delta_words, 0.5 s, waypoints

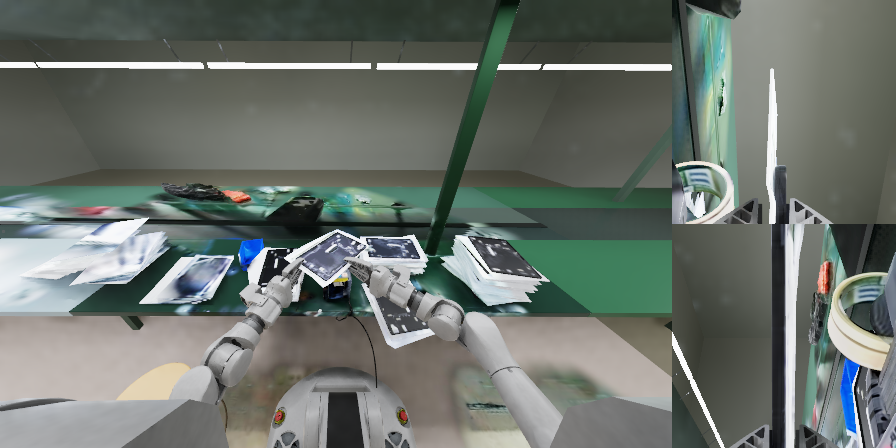R 44 467 532, -75 0 66, 0 100 1, 11. L -125 467 527, 35 -1 94, -1 -100 -1, 11. Base. Camera 672, 0 50 87, 100 0 0

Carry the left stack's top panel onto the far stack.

R right 24 down 1 near 9 close 11 L right 24 down 1 near 4 close 11 B500500500
